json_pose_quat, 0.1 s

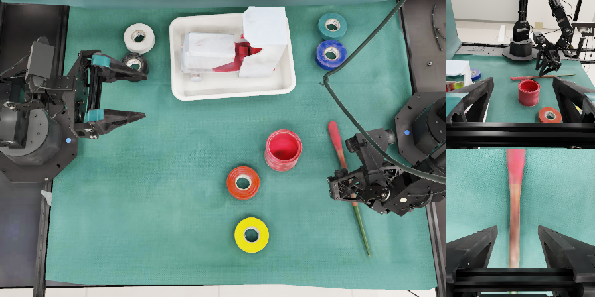R -91 -255 36, 47 9 -88, 20 -98 1, 42. L -4 177 287, -1 -100 -3, -100 1 7, 70. Camera -310 29 996, 28 0 -96, -1 -100 -1
{"right": {"position": [-0.091, -0.255, 0.036], "rotation": [0.019, -0.965, -0.098, -0.244], "gripper": 0.042}, "left": {"position": [-0.004, 0.177, 0.287], "rotation": [0.511, 0.523, -0.492, 0.472], "gripper": 0.070}}

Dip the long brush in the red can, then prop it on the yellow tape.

{"right": {"position": [-0.090, -0.251, 0.025], "rotation": [0.016, -0.965, -0.092, -0.245]}, "left": {"rotation": [0.511, 0.522, -0.493, 0.473]}}
